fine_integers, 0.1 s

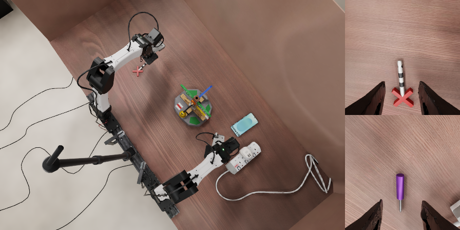R 350 -255 59, 2 1 -100, 67 -75 1, 40. L 375 356 92, 9 12 -99, 8 -99 -11, 38. Camera 181 -132 1406, 8 12 -99, 81 -58 0
34998,-25454,5866,-29344,-11183,-299,4011,37475,35635,9189,-30201,-1151,-1447,3791

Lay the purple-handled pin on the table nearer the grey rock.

34992,-25427,5873,-29346,-11175,-299,4046,37746,36438,7934,-30882,-1992,-896,3758
